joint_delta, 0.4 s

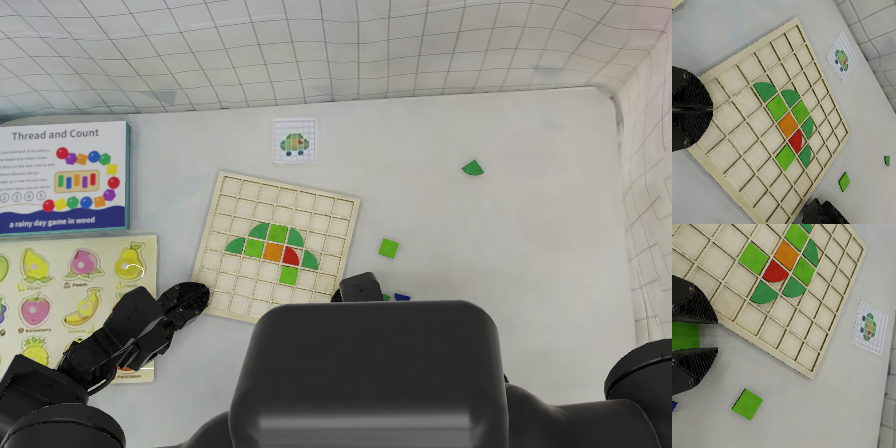R joints 26 -15 42 -105 -21 27 -38, 194 -18 18, 57 12 -82, 20 -98 0, 21. L joints 33 37 -11 -93 0 -4 -29, 217 210 21, 41 -59 -70, -82 -57 0, 0. Camera 95 17 1264, 16 -2 -99, -10 -99 0

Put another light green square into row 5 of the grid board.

R483462519458488544510493 L502500500500499505501500
